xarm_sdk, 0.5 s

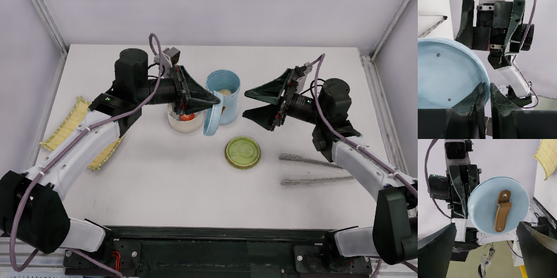R 304 -71 291, 39 92 -3, -4 -2 -100, 71. L 293 18 324, 32 -92 -22, 5 -22 97, 4. Camera -175 13 945, 50 2 -87, 2 -100 0
right.set_servo_cartesian([303.5, -70.7, 291.1, -91.7, 1.9, -23.1])
right.set_gripper_position(695)
left.set_servo_cartesian([292.7, 17.5, 324.0, 102.9, -1.3, 18.9])
left.set_gripper_position(36)

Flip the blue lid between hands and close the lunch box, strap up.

right.set_servo_cartesian([308.0, -70.0, 288.9, -90.9, 1.0, -24.4])
left.set_servo_cartesian([299.7, 20.3, 341.4, 100.7, -2.8, 20.0])
left.set_gripper_position(0)
